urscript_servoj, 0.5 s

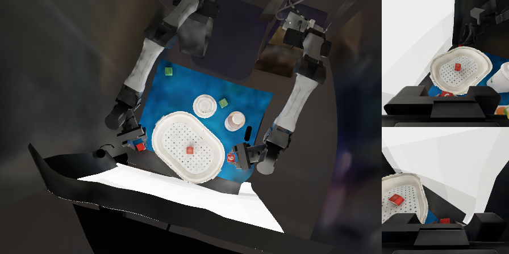R joints -9 152 133 -21 -41 -29, 651 -260 39, 67 56 -48, 64 -77 0, 45. L joints -6 138 122 -30 43 35, 580 97 94, 44 -73 -52, -86 -52 0, 29. Camera 660 -36 1505, -10 -4 -99, -34 94 0
servoj([-0.1635, 2.6551, 2.3278, -0.3731, -0.7231, -0.5062]) # right
rq_move(101) # right
servoj([-0.0968, 2.4004, 2.1229, -0.5161, 0.7559, 0.6094]) # left
rq_move(154) # left

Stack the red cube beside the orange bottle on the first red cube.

servoj([-0.1657, 2.6763, 2.3166, -0.3606, -0.7149, -0.5230]) # right
rq_move(96) # right
servoj([-0.2740, 2.2635, 2.1053, -0.4127, 0.2641, 0.2136]) # left
rq_move(238) # left
